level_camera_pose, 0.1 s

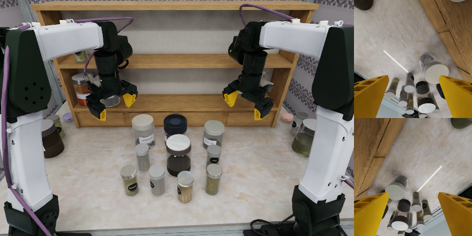R 218 354 563, 3 100 7, 63 3 -78, 93. L -198 352 560, -3 100 8, 63 -4 77, 93. Camera 530, 0 57 82, 100 0 0
R555588391503600507563503422093 L450588390497600508563496577093

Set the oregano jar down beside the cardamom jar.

R556588389501600498557498418093 L451588389500600499558501581093
